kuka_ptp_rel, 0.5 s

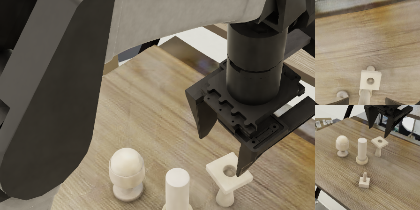R joints 1 105 89 -64 -2 9, 341 19 116, 18 4 -98, -14 -99 -6, 66. Camera 7 -214 590, 49 51 -71, 72 -70 0

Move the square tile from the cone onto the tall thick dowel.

PTP_REL {A1 -1.09, A2 3.77, A3 1.99, A4 -0.33, A5 -0.47, A6 1.62}
GRIP(66.6)
